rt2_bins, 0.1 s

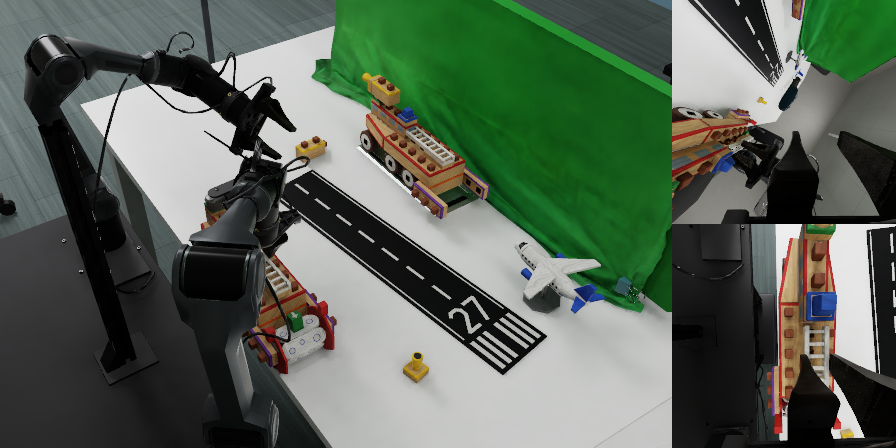R 174 -34 139, 3 28 -96, 100 1 4, 30. L 306 105 240, 33 -91 -26, 55 -4 83, 52. Camera -192 -832 994, 41 62 -67, 84 -55 0

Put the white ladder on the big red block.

0 129 128 129 128 127 129 255 128 128 128 128 128 128 120
